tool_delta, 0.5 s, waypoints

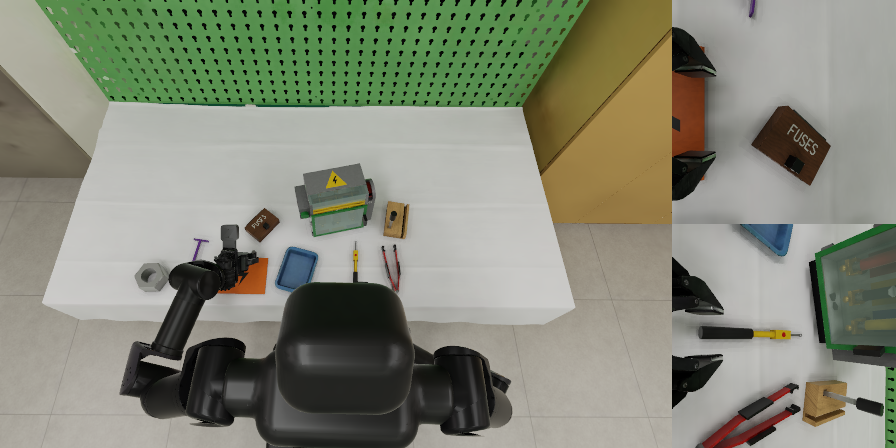R 84 1213 332, 2 64 76, 100 0 -3, 37. L -306 1212 459, 1 82 57, 100 0 -2, 70. Camera 1269, 1 90 43, 100 -1 0

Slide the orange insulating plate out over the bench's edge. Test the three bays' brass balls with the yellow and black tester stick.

R501497543500500500499 L501500543500500500499
